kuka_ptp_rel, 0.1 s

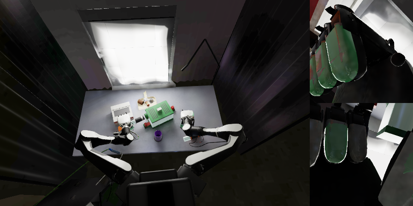R joints -37 -45 33 -87 -60 52, 364 -226 105, 16 57 -81, -95 32 4, 51, tips 47 109 72, 48 34 75, 23 73 8, 36 71 -7, 49 71 -22. L joints 45 -61 38 103 78 -73, 409 185 83, 35 -47 -81, 91 37 18, 33, tips 27 -102 76, 27 -41 79, 18 -73 13, 35 -70 1, 50 -70 -13. Camera -133 8 1280, 51 -2 -86, -9 -100 -2

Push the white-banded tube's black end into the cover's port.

R: PTP_REL {A1 -0.26, A2 0.02, A3 0.00, A4 0.08, A5 -0.10, A6 0.35}
R: GRIP(58.2)
L: PTP_REL {A1 0.07, A2 -0.09, A3 0.10, A4 0.04, A5 0.00, A6 -0.06}
L: GRIP(0.1)
